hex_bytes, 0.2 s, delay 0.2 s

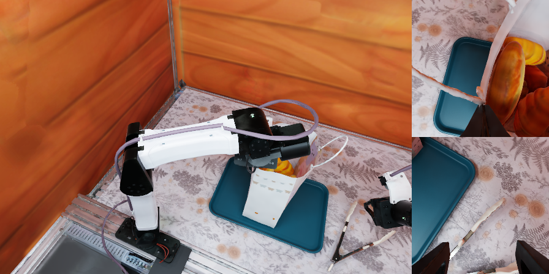R 475 655 340, -3 79 62, 99 -8 14, 53. L 141 569 447, 15 79 60, 98 -5 -18, 2. Camera 849, 1 75 66, 100 -1 0

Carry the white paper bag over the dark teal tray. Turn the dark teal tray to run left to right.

84D7E778F7788CB6CF6B37E37EC8087FB7F8806A3B
